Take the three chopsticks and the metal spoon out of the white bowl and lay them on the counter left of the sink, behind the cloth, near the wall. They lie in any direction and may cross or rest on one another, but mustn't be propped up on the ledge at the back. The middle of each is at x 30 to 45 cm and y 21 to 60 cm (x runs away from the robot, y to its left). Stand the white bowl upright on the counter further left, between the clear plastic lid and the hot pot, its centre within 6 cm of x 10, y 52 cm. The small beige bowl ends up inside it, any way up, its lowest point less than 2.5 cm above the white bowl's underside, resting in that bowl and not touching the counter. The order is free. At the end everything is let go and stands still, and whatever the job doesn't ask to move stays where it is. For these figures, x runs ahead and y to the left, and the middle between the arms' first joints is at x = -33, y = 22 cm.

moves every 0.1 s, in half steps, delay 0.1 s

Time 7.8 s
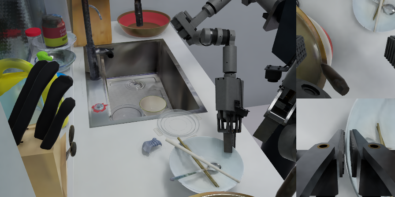C536 R557654390498575434430452447005e541615511 L552594348469595496552521583082e569577316

R506532491500494502496
R503524496e493492505
R502516498e489486506
R498508500
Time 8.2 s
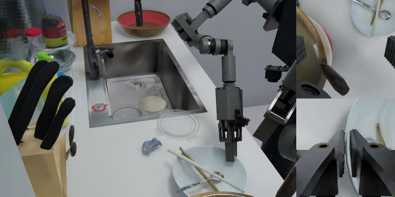C536 R559658388500574433433451445005e542616511 L552594348469595496552521583082e569577316

hold
hold
hold
R500500500500498500522
R500500500500498500522
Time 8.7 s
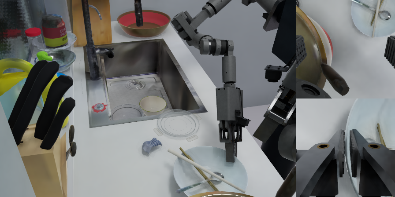C536 R559658388500574433433451445007e541616511 L552594348469595496552521583082e569577316

R498500500500500500519
R498500500500500500505
hold
hold
